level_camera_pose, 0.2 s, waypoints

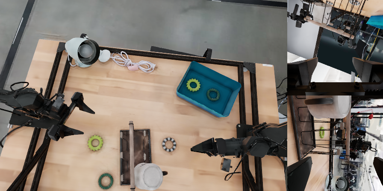R 196 734 52, -98 20 -5, -20 -98 -1, 78. L -190 698 140, 94 0 -33, 32 28 90, 80. Camera 910, 2 95 33, 100 -2 0
R549684263402520495480402499078 L452674285594500467532528590080

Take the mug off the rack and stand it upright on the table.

R545685257403523494481412457064
